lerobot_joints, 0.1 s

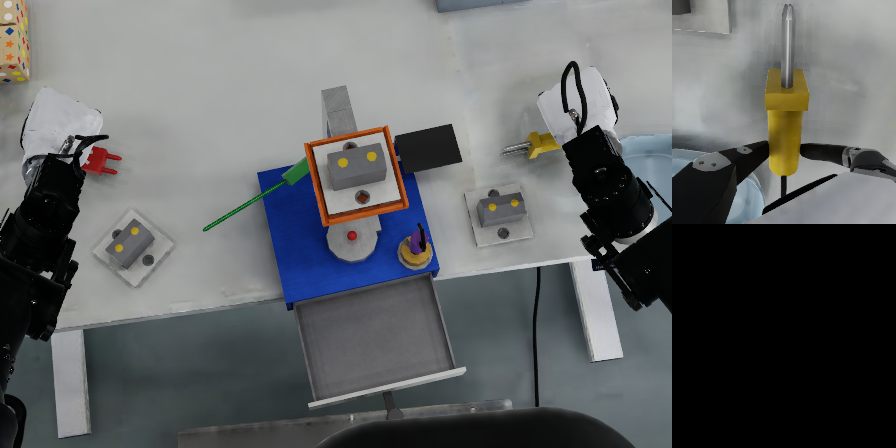R joints 53 -13 11 35 -121 7 -11, 539 -279 34, 3 -12 -99, 97 22 1, 21, tips -15 123 191, -16 172 200, -26 128 150, -48 134 144, -69 139 137. L joints -54 17 -6 -30 120 1 5, 545 344 28, 0 0 -100, 96 -27 0, 31, tips 57 129 192, 60 183 201, 60 135 146, 80 139 136, 101 145 128. Camera 95 35 1181, 29 -1 -96, -5 -100 0
{"right_j1.pos": 53.4, "right_j2.pos": -13.0, "right_j3.pos": 11.4, "right_j4.pos": 35.4, "right_j5.pos": -121.5, "right_j6.pos": 6.7, "right_j7.pos": -11.1, "right_grip.pos": 21, "right_thumb_x.pos": -15.0, "right_thumb_y.pos": 123.5, "right_thumb_z.pos": 191.2, "right_index_x.pos": -16.3, "right_index_y.pos": 171.9, "right_index_z.pos": 200.3, "right_middle_x.pos": -26.3, "right_middle_y.pos": 127.7, "right_middle_z.pos": 149.8, "right_ring_x.pos": -47.8, "right_ring_y.pos": 134.2, "right_ring_z.pos": 143.6, "right_little_x.pos": -68.8, "right_little_y.pos": 139.5, "right_little_z.pos": 137.5, "left_j1.pos": -53.7, "left_j2.pos": 17.1, "left_j3.pos": -5.8, "left_j4.pos": -29.5, "left_j5.pos": 119.6, "left_j6.pos": 1.0, "left_j7.pos": 4.6, "left_grip.pos": 32, "left_thumb_x.pos": 57.4, "left_thumb_y.pos": 129.0, "left_thumb_z.pos": 192.4, "left_index_x.pos": 60.1, "left_index_y.pos": 182.8, "left_index_z.pos": 201.3, "left_middle_x.pos": 59.8, "left_middle_y.pos": 135.5, "left_middle_z.pos": 146.3, "left_ring_x.pos": 79.8, "left_ring_y.pos": 139.4, "left_ring_z.pos": 136.4, "left_little_x.pos": 100.7, "left_little_y.pos": 144.7, "left_little_z.pos": 128.5}

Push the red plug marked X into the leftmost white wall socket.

{"right_j1.pos": 53.4, "right_j2.pos": -12.6, "right_j3.pos": 11.4, "right_j4.pos": 34.6, "right_j5.pos": -121.5, "right_j6.pos": 6.4, "right_j7.pos": -10.8, "right_grip.pos": 2, "right_thumb_x.pos": -15.1, "right_thumb_y.pos": 122.7, "right_thumb_z.pos": 191.3, "right_index_x.pos": -16.3, "right_index_y.pos": 172.1, "right_index_z.pos": 200.3, "right_middle_x.pos": -26.3, "right_middle_y.pos": 127.7, "right_middle_z.pos": 149.8, "right_ring_x.pos": -47.8, "right_ring_y.pos": 134.2, "right_ring_z.pos": 143.6, "right_little_x.pos": -68.8, "right_little_y.pos": 139.5, "right_little_z.pos": 137.5, "left_j1.pos": -53.8, "left_j2.pos": 17.1, "left_j3.pos": -5.8, "left_j4.pos": -29.6, "left_j5.pos": 119.6, "left_j6.pos": 0.9, "left_j7.pos": 4.6, "left_grip.pos": 15, "left_thumb_x.pos": 57.4, "left_thumb_y.pos": 128.9, "left_thumb_z.pos": 192.4, "left_index_x.pos": 60.1, "left_index_y.pos": 182.9, "left_index_z.pos": 201.3, "left_middle_x.pos": 59.8, "left_middle_y.pos": 135.5, "left_middle_z.pos": 146.3, "left_ring_x.pos": 79.8, "left_ring_y.pos": 139.4, "left_ring_z.pos": 136.4, "left_little_x.pos": 100.7, "left_little_y.pos": 144.7, "left_little_z.pos": 128.5}
